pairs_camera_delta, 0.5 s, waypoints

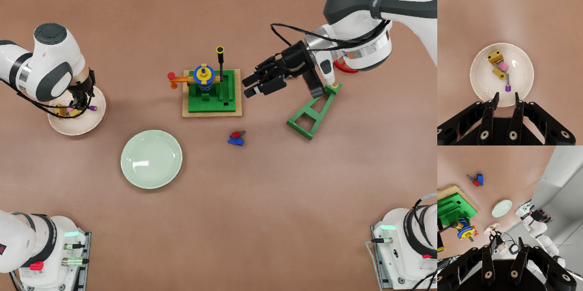R 73 -150 851, -85 43 30, 1 59 -81, 60. L -429 -149 1082, -13 30 94, 24 -92 32, 42. Camera 1039, -2 -33 -94

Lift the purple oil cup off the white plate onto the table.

R: position x=+0 y=+0 z=+0 grip=-1 | L: position x=-6 y=+17 z=+45 rotation rx=+1.1 ry=+1.9 rz=-0.9 grip=+1
